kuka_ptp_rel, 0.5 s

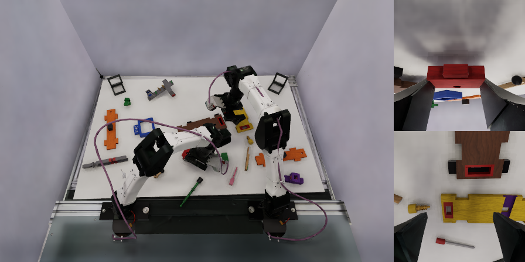R joints 19 129 126 -87 -15 -90, 408 -157 119, -8 25 -96, 95 32 1, 93. L joints -59 127 97 -71 -12 56, 244 36 30, 9 27 -96, -90 43 3, 63. Camera -184 -1 961, 51 1 -86, 0 -100 -1

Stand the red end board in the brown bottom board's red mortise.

R: GRIP(94.0)
L: PTP_REL {A1 -0.09, A2 0.15, A3 0.50, A4 -0.42, A5 -0.21, A6 -0.15}
L: GRIP(22.8)
